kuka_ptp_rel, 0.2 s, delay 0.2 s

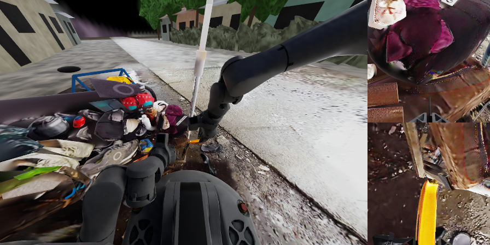R joints 71 -35 -124 -131 72 -56 10, 432 -64 498, 24 11 -96, 95 16 25, 15. L joints 76 8 15 -161 -55 79 63, 397 106 483, 76 -7 -65, -7 -100 1, 1. Base. Camera 46 25 966, 75 1 -66, 1 -100 0

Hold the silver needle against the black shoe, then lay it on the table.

R: PTP_REL {A1 -0.03, A2 -0.02, A3 0.00, A4 -0.05, A5 -0.07, A6 0.09, A7 0.00}
R: GRIP(10.1)
L: PTP_REL {A1 -0.07, A2 0.03, A3 0.00, A4 0.00, A5 0.00, A6 0.00, A7 0.13}
L: GRIP(0.0)
